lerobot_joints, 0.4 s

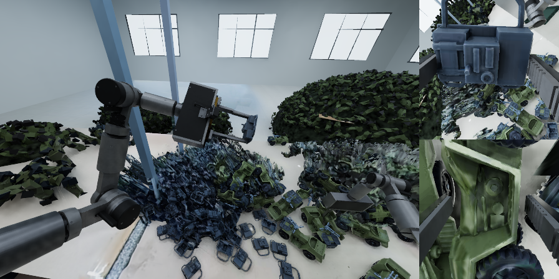R joints 146 -47 -107 -39 40 90 -19, 554 -639 68, 10 0 -99, -8 -100 -1, 54. L joints -148 -114 109 -93 -64 89 64, 479 -96 609, -10 -97 -23, -72 23 -65, 64. Torso joints 644. Base. Camera 137 1 787, 85 -1 -53, 0 -100 1
{"right_j1.pos": 145.6, "right_j2.pos": -46.6, "right_j3.pos": -106.7, "right_j4.pos": -38.6, "right_j5.pos": 40.4, "right_j6.pos": 90.4, "right_j7.pos": -19.1, "right_grip.pos": 59, "left_j1.pos": -147.7, "left_j2.pos": -114.5, "left_j3.pos": 109.0, "left_j4.pos": -93.1, "left_j5.pos": -64.0, "left_j6.pos": 88.8, "left_j7.pos": 64.0, "left_grip.pos": 70, "t1.pos": 643.6, "forward.pos": 0.0, "left.pos": 0.0, "turn_left.pos": 0.0}

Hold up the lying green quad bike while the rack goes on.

{"right_j1.pos": 145.2, "right_j2.pos": -47.0, "right_j3.pos": -106.9, "right_j4.pos": -37.3, "right_j5.pos": 40.4, "right_j6.pos": 89.0, "right_j7.pos": -19.5, "right_grip.pos": 58, "left_j1.pos": -147.7, "left_j2.pos": -114.5, "left_j3.pos": 109.0, "left_j4.pos": -93.1, "left_j5.pos": -64.0, "left_j6.pos": 88.8, "left_j7.pos": 64.0, "left_grip.pos": 25, "t1.pos": 643.6, "forward.pos": 0.0, "left.pos": 0.0, "turn_left.pos": 0.0}
